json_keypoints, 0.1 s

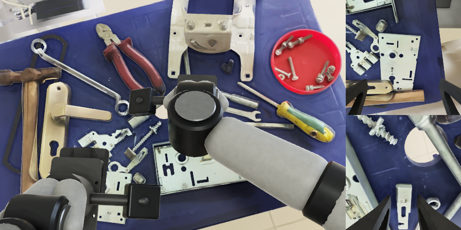R 468 37 15, 0 0 -100, 100 0 0, 32. L 308 186 123, 1 1 -100, -100 -1 -1, 89. Camera 292 30 674, 26 7 -96, 5 -100 -6
{"right": {"points": [468.2, 36.6, 134.6, 442.4, 37.1, 14.5, 494.5, 37.1, 14.6]}, "left": {"points": [306.1, 184.5, 243.0, 253.2, 185.8, 122.2, 362.5, 186.6, 123.8]}}

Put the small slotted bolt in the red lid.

{"right": {"points": [468.3, 36.9, 134.1, 444.0, 37.5, 14.1, 492.9, 37.5, 14.2]}}
